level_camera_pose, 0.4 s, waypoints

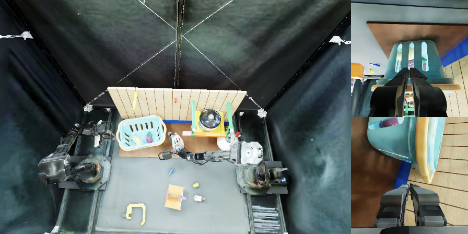R -8 1125 439, -55 39 74, -23 -92 31, 0. L -328 1121 408, 75 66 3, -3 -1 100, 0. Camera 1228, 2 90 44, 100 -2 0
R498781360445539574477408531000 L418780352575566503497499600000

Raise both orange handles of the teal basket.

R493782363445538574477408531000 L421778352576565502497501600000
